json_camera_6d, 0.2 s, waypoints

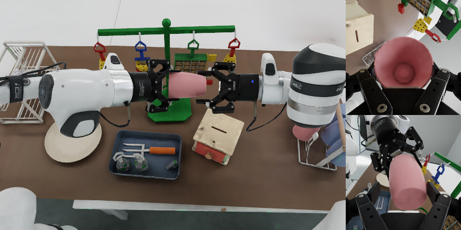R 70 -79 647, -97 -3 23, 10 -95 30, 84. L 14 -87 660, 77 -12 62, 4 -97 -23, 77. Camera 856, 0 -52 -85
{"right": {"position": [0.070, -0.079, 0.647], "rotation": [-0.204, -0.315, -0.927, 0.103, -0.949, 0.299], "gripper": 0.084}, "left": {"position": [0.014, -0.087, 0.660], "rotation": [-0.635, -0.206, 0.745, 0.041, -0.971, -0.234], "gripper": 0.077}}

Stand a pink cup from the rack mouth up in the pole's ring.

{"right": {"position": [0.071, -0.081, 0.649], "rotation": [-0.207, -0.323, -0.924, 0.110, -0.946, 0.306], "gripper": 0.084}, "left": {"position": [0.011, -0.086, 0.659], "rotation": [-0.635, -0.208, 0.744, 0.044, -0.971, -0.234], "gripper": 0.038}}
